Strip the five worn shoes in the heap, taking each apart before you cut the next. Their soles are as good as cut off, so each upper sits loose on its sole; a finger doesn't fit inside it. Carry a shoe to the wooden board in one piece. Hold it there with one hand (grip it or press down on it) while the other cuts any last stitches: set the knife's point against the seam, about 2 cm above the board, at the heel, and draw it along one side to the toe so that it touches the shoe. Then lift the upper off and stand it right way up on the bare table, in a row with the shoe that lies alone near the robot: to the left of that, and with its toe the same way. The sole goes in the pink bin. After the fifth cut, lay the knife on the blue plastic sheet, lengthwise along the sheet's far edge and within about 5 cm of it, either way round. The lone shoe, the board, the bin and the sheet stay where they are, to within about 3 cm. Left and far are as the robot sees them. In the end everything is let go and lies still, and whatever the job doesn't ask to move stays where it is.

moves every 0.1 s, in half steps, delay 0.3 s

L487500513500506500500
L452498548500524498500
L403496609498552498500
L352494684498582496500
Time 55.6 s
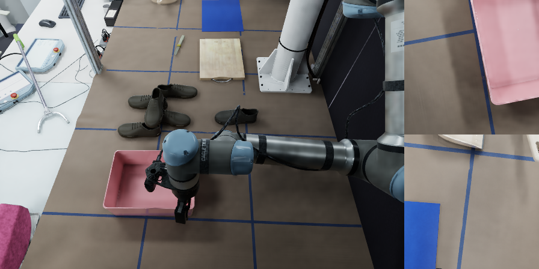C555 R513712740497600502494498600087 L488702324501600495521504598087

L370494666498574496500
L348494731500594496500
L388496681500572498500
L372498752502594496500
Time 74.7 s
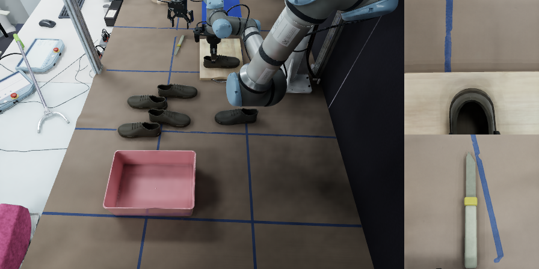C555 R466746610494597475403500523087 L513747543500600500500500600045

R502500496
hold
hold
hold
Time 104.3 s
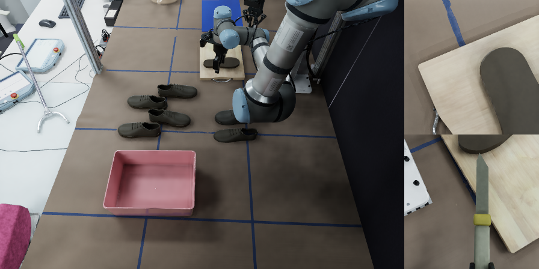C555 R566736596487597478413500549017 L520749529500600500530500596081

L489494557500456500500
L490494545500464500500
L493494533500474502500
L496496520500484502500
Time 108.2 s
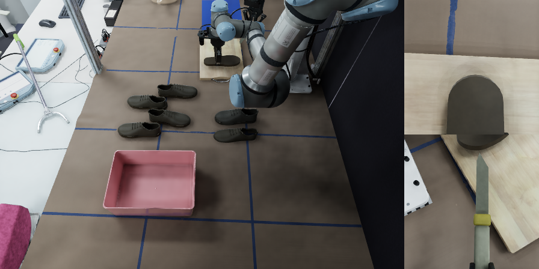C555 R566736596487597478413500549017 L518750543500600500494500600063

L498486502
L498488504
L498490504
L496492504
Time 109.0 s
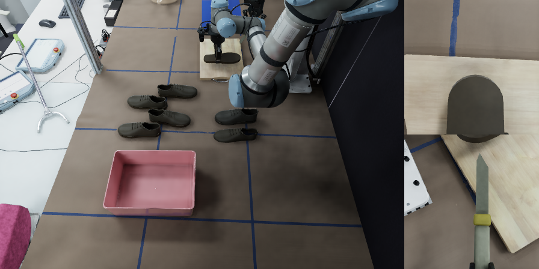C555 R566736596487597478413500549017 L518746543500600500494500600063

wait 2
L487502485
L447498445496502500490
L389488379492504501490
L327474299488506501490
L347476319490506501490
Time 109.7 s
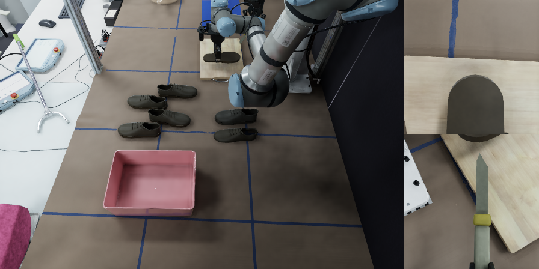C555 R566736596487597478413500549017 L517745542500600500494500600062

L314456258488506499490
L363464312492504499490
L332440244492504499490
L373450299494504499490
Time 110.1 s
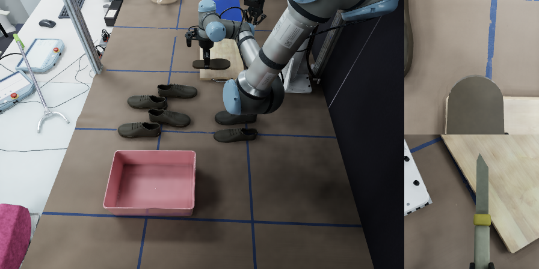C555 R566736596487597478413500549017 L499742522499600496497504600062

L349420226494504499490
L388436285
L374404214496502496490
L410422277
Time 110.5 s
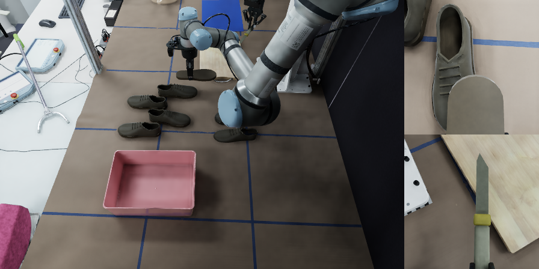C555 R566736596487597478413500549017 L480736496500600493498507600062

L404392215500502496490
L434414281
L438386231504500498490
L459412295
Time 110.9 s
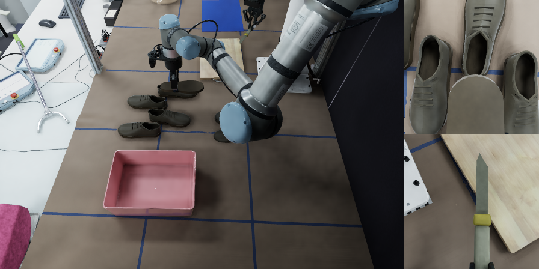C555 R566736596487597478413500549017 L466726466501600492500508600062

L468390258508500499490
L482416317506500499490
L493400292510500501490
L505396291510500503490
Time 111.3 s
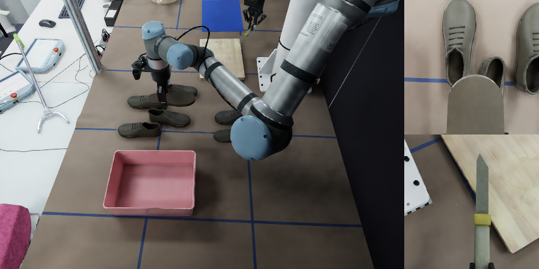C555 R566736596487597478413500549017 L459713437502600493500507600062

L514398300512498503490
L517414336510498503490
L516442388508498501490
L512466433
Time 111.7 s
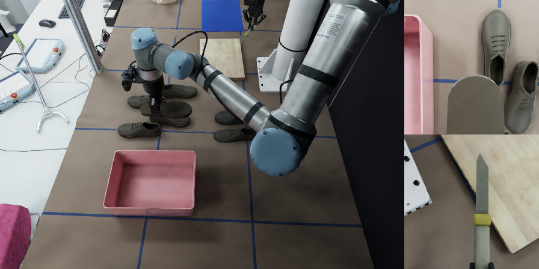C555 R566736596487597478413500549017 L458701413501600497500503600062

L507484463
L504494482
L503498490
L503500494
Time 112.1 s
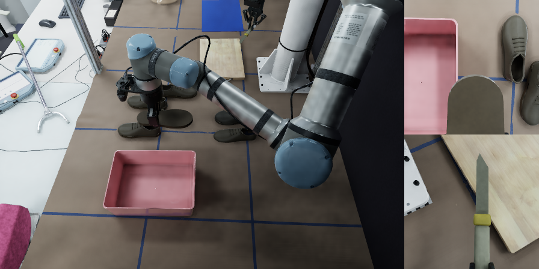C555 R566736596487597478413500549017 L459694400500600500500500600062

hold
hold
hold
hold
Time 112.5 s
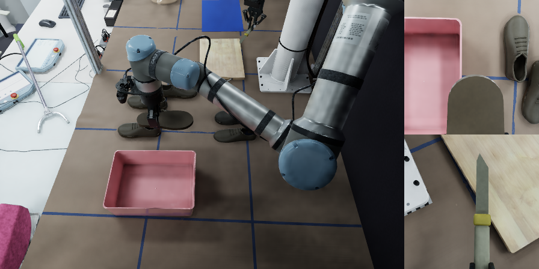C555 R566736596487597478413500549017 L460694398500600501499499600062

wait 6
L492508497
L479530486
L459566466
L440608441498502500490
L426646414
L424678390
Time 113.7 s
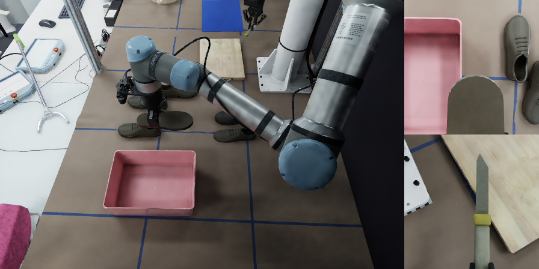C555 R566736596487597478413500549017 L458696398500600501500499600062

L430698370
L443708357
L464660387
L478654386
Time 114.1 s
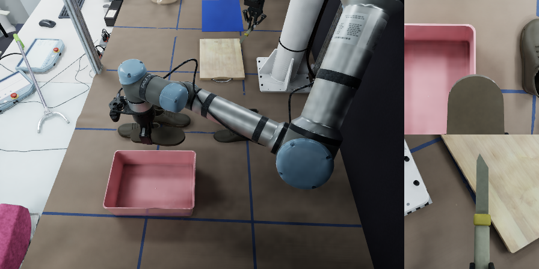C555 R566736596487597478413500549017 L449714388500600500500500600062

L492638390
L499626396500502500490
L504602413
L505570439
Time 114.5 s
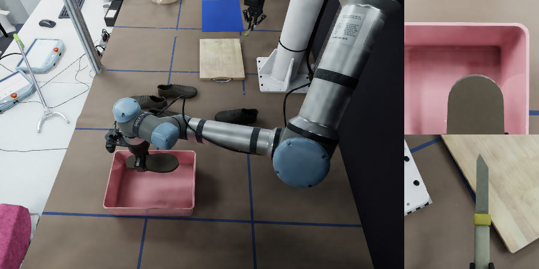C555 R566736596487597478413500549017 L445734373500600500501500600062

L505542463
L504522480
L503510490
L501506494
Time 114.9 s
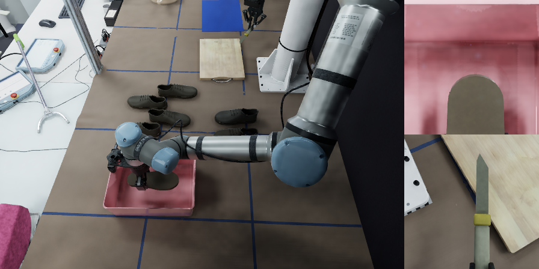C555 R566736596487597478413500549017 L445746364500600500501500600062

L502502496
L502502496
hold
hold
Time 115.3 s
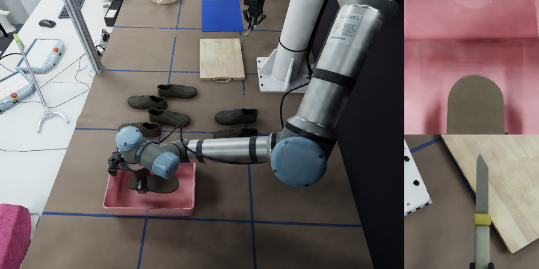C555 R566736596487597478413500549017 L445747363500600500502500600062

hold
L500512500
L500524500
L500534500
L498538502
L498542502
L498542502
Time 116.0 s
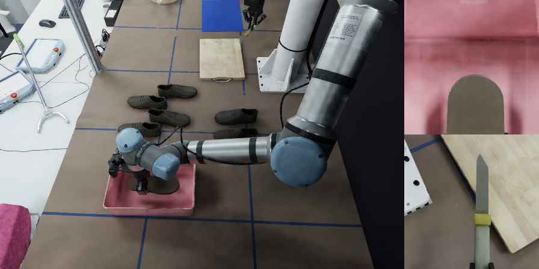C555 R566736596487597478413500549017 L445749362500600500501500600062

L498534504
L498530504
L498524504
L498520504
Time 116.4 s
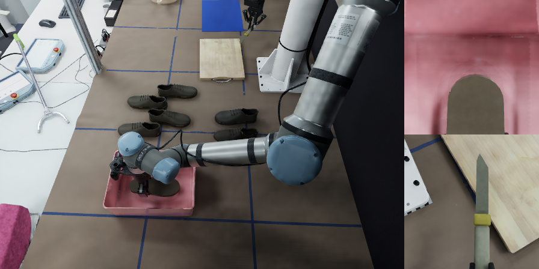C555 R566736596487597478413500549017 L445754362500600500501500600062

L498516504
L498510504
L498506502
L498504502502500500516
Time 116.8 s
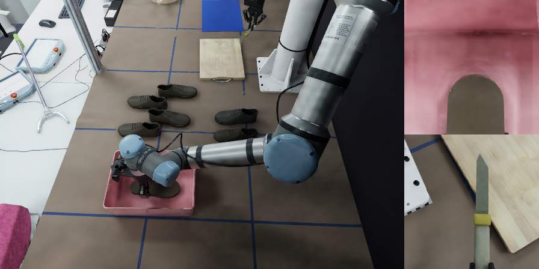C555 R566736596487597478413500549017 L445757362500600500501500600062

L498502504502500500516
L498498504500500500515
L498494504500500500515
L498482502500500500525
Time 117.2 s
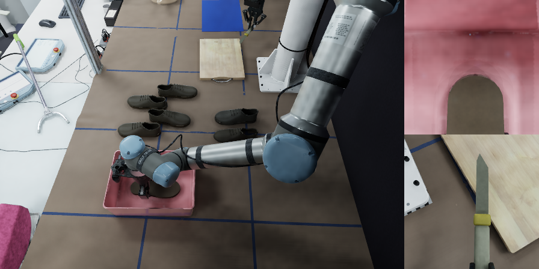C555 R566736596487597478413500549017 L445757362500600500501500600063

L498470504500500500511
L498460502500500500510
L500452500500500500510
L500450500
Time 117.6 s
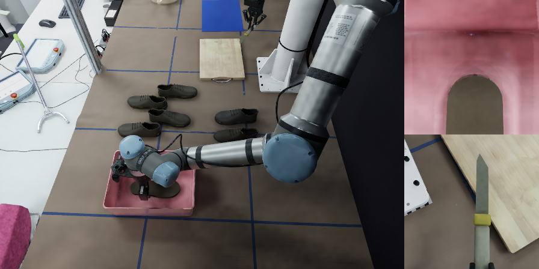C555 R566736596487597478413500549017 L445756362500600500501500600078

L500456500
L500466500
L500478500
L498486500
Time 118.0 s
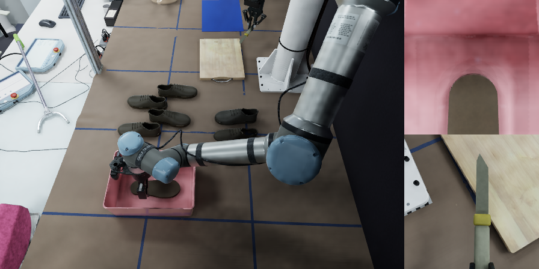C555 R566736596487597478413500549017 L445751362500600500501500600087

L498492500
L498494500
L498496500
hold
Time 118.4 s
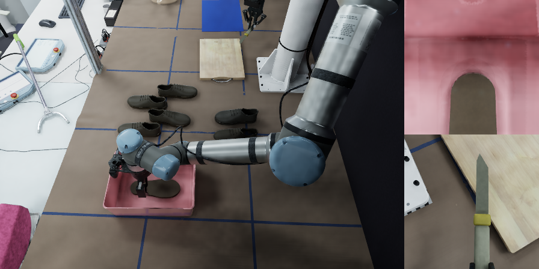C555 R566736596487597478413500549017 L445749362500600500501500600087

hold
hold
hold
hold
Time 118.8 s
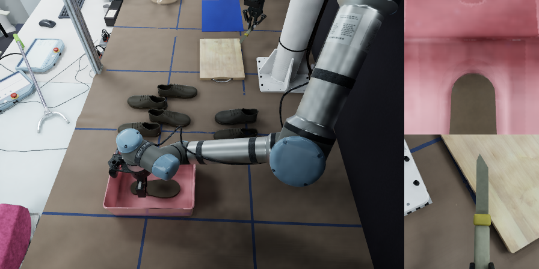C555 R566736596487597478413500549017 L445748362500600500501500600087

L498486500
L496450500
L494402501
L498362500
L504342500
L508360499
L508398499
L506438497
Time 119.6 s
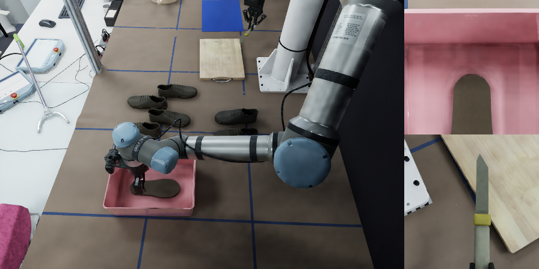C555 R566736596487597478413500549017 L444736363500600500501500600087

L504468498
L502484498
L502494498
hold
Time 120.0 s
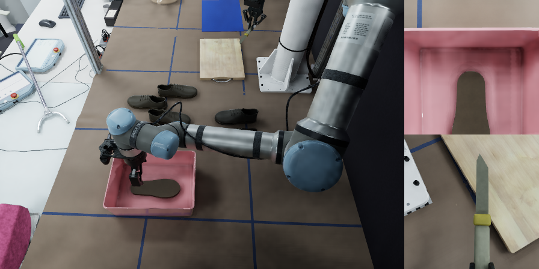C555 R566736596487597478413500549017 L445724363500600500501500600087

hold
L494506525
L477520598498500500500
L459540709494500499500
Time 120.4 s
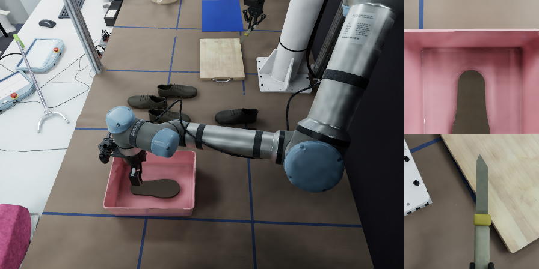C555 R566736596487597478413500549017 L445723362500600500501500600087

L460536698
L461554803494500499500
L474542743
L493558844
L500546773
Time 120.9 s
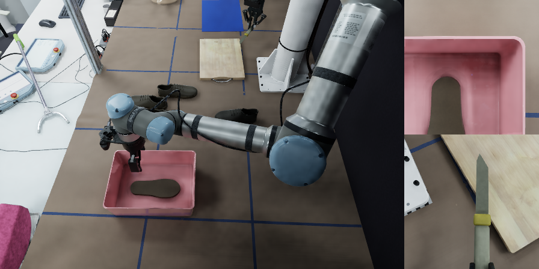C555 R566736596487597478413500549017 L441727382501600498501502600087

L507536708
L534544790
L531534730
L568542833502498502500
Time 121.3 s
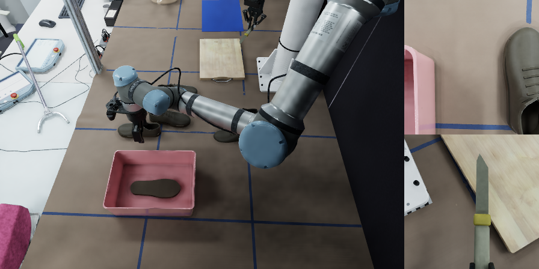C555 R566736596487597478413500549017 L439732417501600497501503600087

L560532766
L550524702
L578522746504498502500
L599518770506498501500
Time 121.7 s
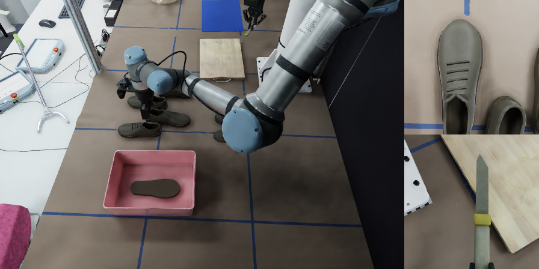C555 R566736596487597478413500549017 L444737449501600497501503600087

L587514729
L580508702
L556504632
L536502583
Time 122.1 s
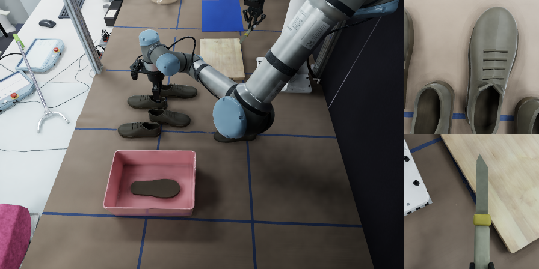C555 R566736596487597478413500549017 L453739477500600499500501600087

L522502548
L512502527
L507502515
L505502510
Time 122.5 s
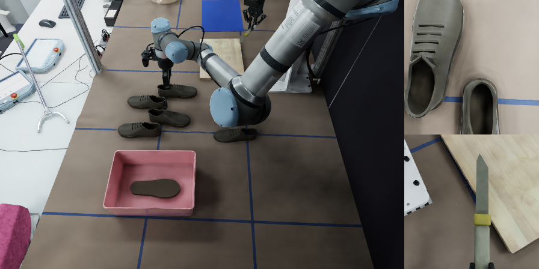C555 R566736596487597478413500549017 L459740492500600500499500600087

L503502508
L502500504
L500500502
hold
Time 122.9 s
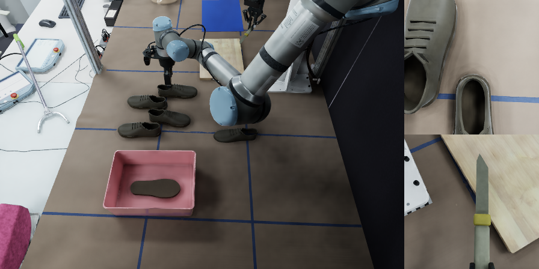C555 R566736596487597478413500549017 L460740493500600500500500600087

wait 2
L498512496
L500524496
L500536496
L502542496
L502546496
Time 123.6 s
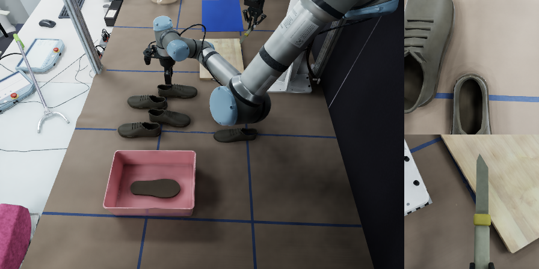C555 R566736596487597478413500549017 L460740494500600500500500600087

L502548496
L502550496
L500550496
L500540498
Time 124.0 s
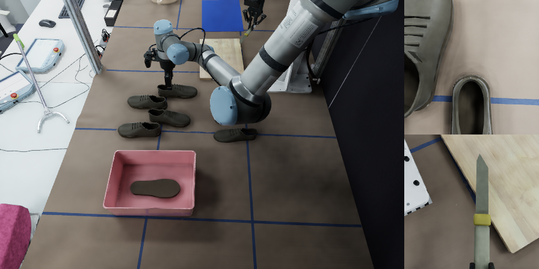C555 R566736596487597478413500549017 L460745494500600500500500600087

L500540500
L500540500
L500542500
L500546500
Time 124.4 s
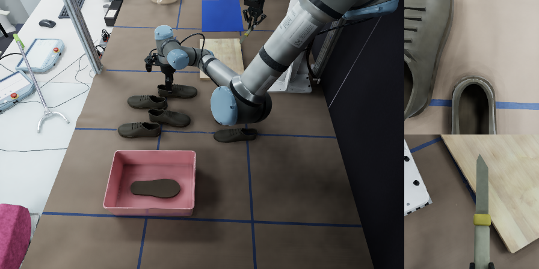C555 R566736596487597478413500549017 L460751493500600500500500600087

L500536500
L502532500
L502526500
L502520500
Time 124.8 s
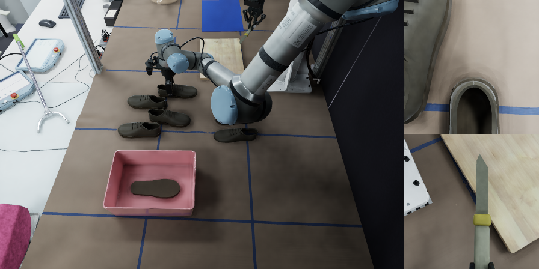C555 R566736596487597478413500549017 L460756493500600500500500600087

L500516500
L500512500
L500508500
L500504500500500500460
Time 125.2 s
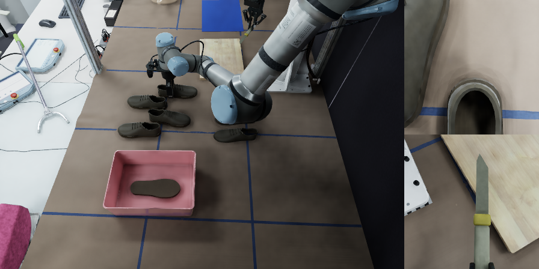C555 R566736596487597478413500549017 L460759493500600500500500600087

L500502500500500500460
L500500500500500500460
hold
L500500500500500500460
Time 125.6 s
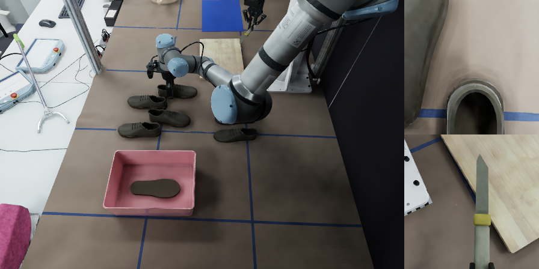C555 R566736596487597478413500549017 L460759493500600500500500600087

L500500500500500500460
L506482495500500500460
L505472493500500500460
L505460493500500500460
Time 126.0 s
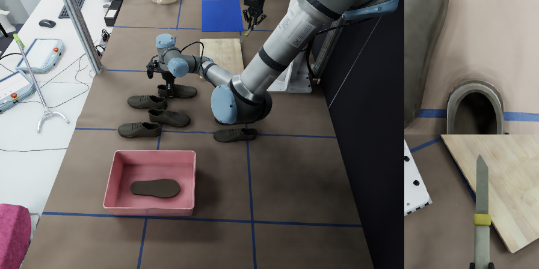C555 R566736596487597478413500549017 L460759493500600500500500600063

L503454494
L499450494
L498448496
L498448496
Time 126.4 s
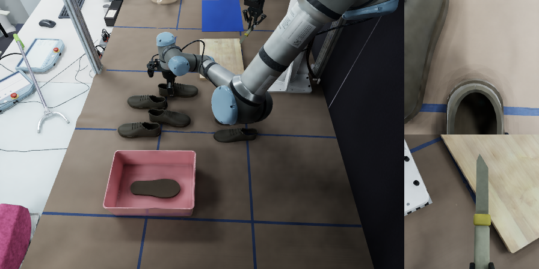C555 R566736596487597478413500549017 L461756493500600500500500600062

L498446496
L498446496
L497446494
L497458494
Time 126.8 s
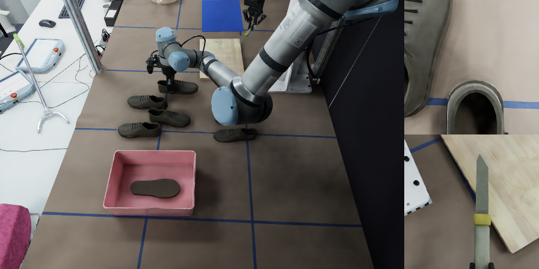C555 R566736596487597478413500549017 L461750493500600500500500600062

L497472494
L498482496
L498490496
L498494496
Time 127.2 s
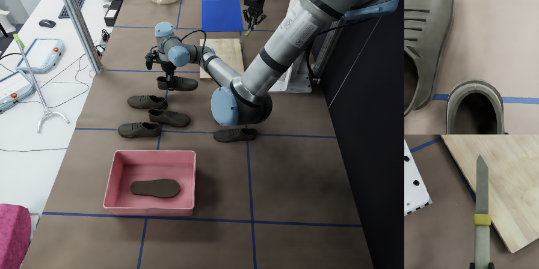C555 R566736596487597478413500549017 L461745493500600500500500600062

L498496496
L498496496
L500498496
hold
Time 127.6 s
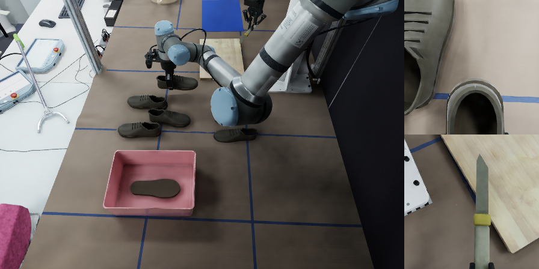C555 R566736596487597478413500549017 L461744493500600500500500600062

hold
hold
hold
hold
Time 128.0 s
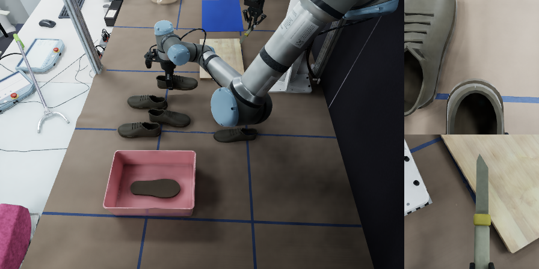C555 R566736596487597478413500549017 L460744492500600500500500600062

L529510534
L604528611498500498490
L709544708
L696538697
L659526656
L713522684
L665514640
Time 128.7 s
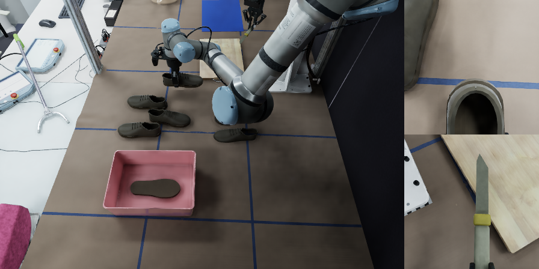C555 R566736596487597478413500549017 L474748507500600499499501600062

L718508669
L664502622
L650498607502500502490
L596496568
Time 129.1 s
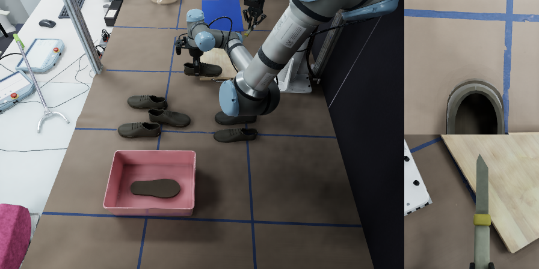C555 R566736596487597478413500549017 L498750527501600499499501600062

L554496537
L522498516
hold
L490500495
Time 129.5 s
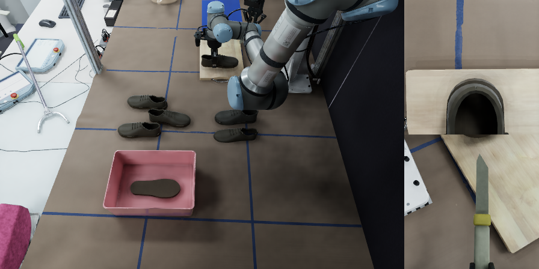C555 R566736596487597478413500549017 L517750540500600500499500600062

L485500491
L483500491
L485500491
L489502493
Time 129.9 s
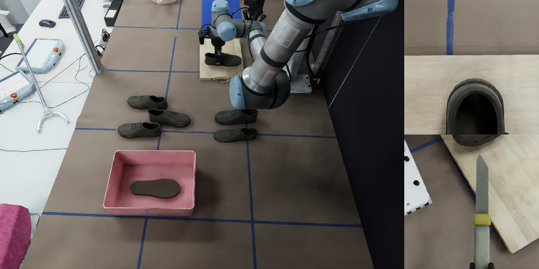C555 R566736596487597478413500549017 L519750542500600500499500600062

L495504492
L499504494
L502504498
L504502500
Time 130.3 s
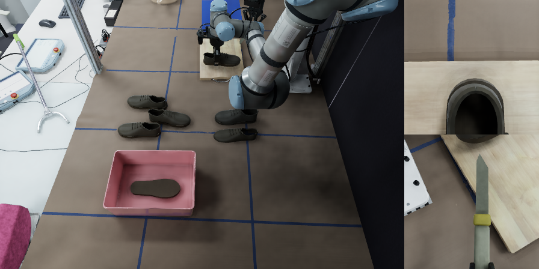C555 R566736596487597478413500549017 L516750541500600500500500600062

L504502502
L504500504
L504500504
L504500504
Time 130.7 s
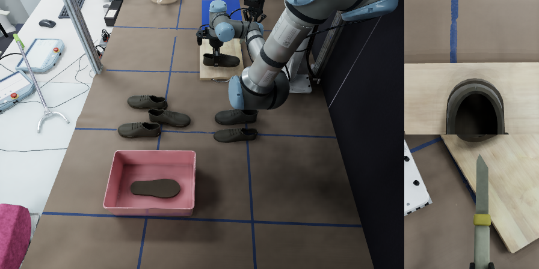C555 R566736596487597478413500549017 L516750540500600500499500600062

hold
hold
hold
hold
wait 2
